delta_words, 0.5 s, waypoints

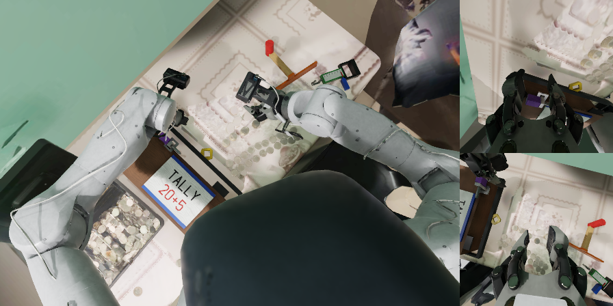R 56 863 283, -63 71 32, 45 0 89, 36. L -161 940 261, 7 98 20, 93 0 -37, 42. Camera 1054, 0 99 16, 100 0 0

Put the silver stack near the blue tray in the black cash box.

R tipaway 0 open 1 L right 26 down 66 away 19 cw 5 close 1
